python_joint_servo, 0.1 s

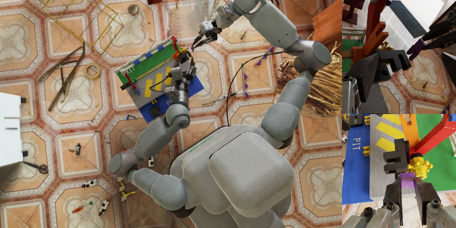R joints -12 28 -14 86 29 -23 -83, 476 -214 479, 3 71 -70, 99 -10 -6, 15. L joints 25 -62 33 -128 -92 14 -60, 438 -134 507, 68 -61 -42, -39 -77 50, 69. Camera 223 91 1533, 4 -3 -100, -56 -83 0
right.servo_j([-0.206, 0.486, -0.237, 1.509, 0.502, -0.403, -1.444])
right.gripper.move(0.015)
left.servo_j([0.435, -1.088, 0.569, -2.242, -1.605, 0.244, -1.041])
left.gripper.move(0.069)

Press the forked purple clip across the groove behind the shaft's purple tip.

right.servo_j([-0.137, 0.502, -0.316, 1.475, 0.502, -0.366, -1.435])
right.gripper.move(0.000)
left.gripper.move(0.070)
